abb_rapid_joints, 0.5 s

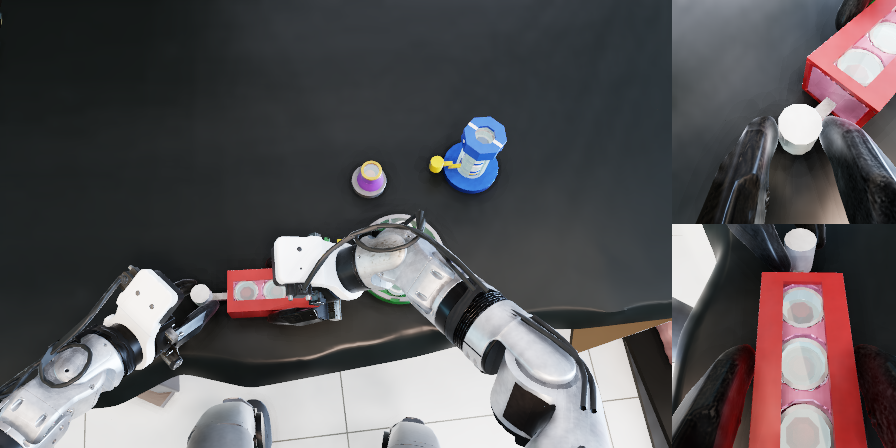R joints -56 -19 75 41 32 -3 46, 259 78 29, -12 78 -61, 99 15 -1, 49. L joints 7 55 -29 -4 -37 3 -12, 242 167 25, 65 -47 -59, -59 -81 -1, 22. Camera 91 -8 723, 35 3 -94, 9 -100 0
T_ROB_R: MoveAbsJ [-56.1,-18.6,74.9,41.2,32.2,-2.9,45.9], vmax, fine, tool0;
T_ROB_R: g_MoveTo 49.1;
T_ROB_L: MoveAbsJ [6.8,55.3,-29.0,-4.3,-36.9,2.8,-11.9], vmax, fine, tool0;
T_ROB_L: g_MoveTo 21.8;

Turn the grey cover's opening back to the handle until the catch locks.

T_ROB_R: MoveAbsJ [-55.8,-18.6,75.2,40.7,32.1,-1.7,45.7], vmax, fine, tool0;
T_ROB_R: g_MoveTo 69.3;
T_ROB_L: MoveAbsJ [7.0,55.4,-28.8,-4.2,-37.0,2.1,-12.4], vmax, fine, tool0;
T_ROB_L: g_MoveTo 39.8;
